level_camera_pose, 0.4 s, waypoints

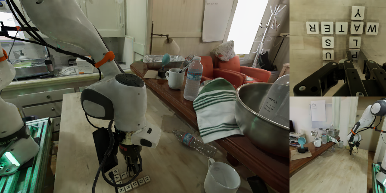R -36 463 323, 0 100 0, -43 0 90, 17. Camera 477, 1 46 89, 100 -3 0
R491616331500600500457500590017

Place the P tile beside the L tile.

R490615331500600500457500590035
